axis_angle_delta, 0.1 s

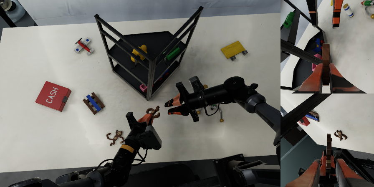R 242 -58 171, -5 85 -52, -65 -42 -63, 27. L 217 18 146, 74 -52 -42, -65 -41 -64, 9. Camera 73 59 874, 31 -2 -95, -8 -100 -1

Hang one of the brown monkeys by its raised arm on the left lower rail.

right position: -0.1 0.0 0.0; rotation: -0.62 -0.78 -0.02 1.0; gripper: 2.7
left position: 0.2 0.2 0.2; rotation: -0.62 0.64 0.45 0.5; gripper: 0.0
